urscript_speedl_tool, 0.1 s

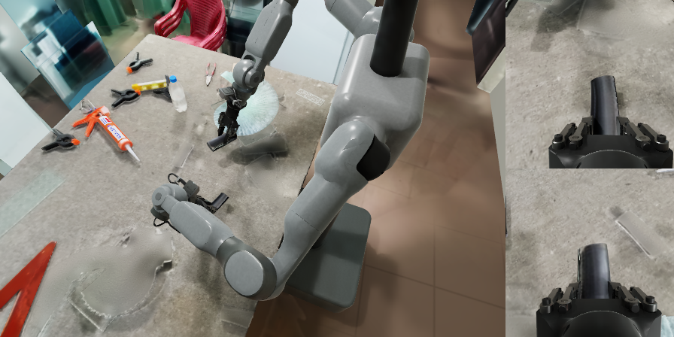R -123 968 766, -34 91 -23, -57 0 82, 39. L -146 1030 497, 33 86 38, 75 1 -66, 33. Camera 1097, 0 84 54, 100 0 0

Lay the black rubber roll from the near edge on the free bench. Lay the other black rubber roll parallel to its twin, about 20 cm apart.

speedl(in_tool([0.034, 0.029, 0.039, 0.00, 0.00, 0.00]), a=5) # right
rq_move(255) # right
speedl(in_tool([0.030, -0.009, 0.029, -0.09, -0.02, 0.12]), a=5) # left
rq_move(255) # left
